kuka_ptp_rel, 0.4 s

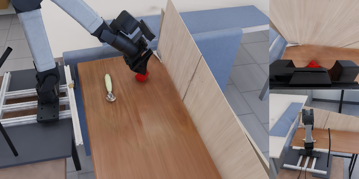R joints 16 89 36 8 6 6, 341 84 53, 70 9 -71, 13 -99 -1, 44. Camera 170 -684 705, 13 71 -70, 98 -19 0

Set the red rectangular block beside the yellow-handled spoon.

PTP_REL {A1 0.50, A2 -4.13, A3 -0.69, A4 -1.12, A5 0.55, A6 0.33}
GRIP(0.0)
